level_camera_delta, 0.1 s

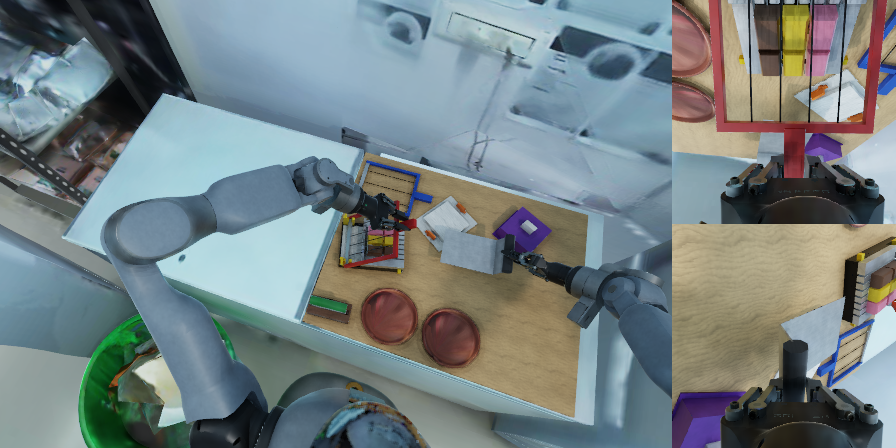R 455 926 334, -47 67 58, -72 -67 19, 24. L 183 862 391, 79 60 -8, 10 0 100, 22. Camera 1068, 0 91 42, 100 0 0

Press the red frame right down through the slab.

R500500500500500500476 L523527496501500511490
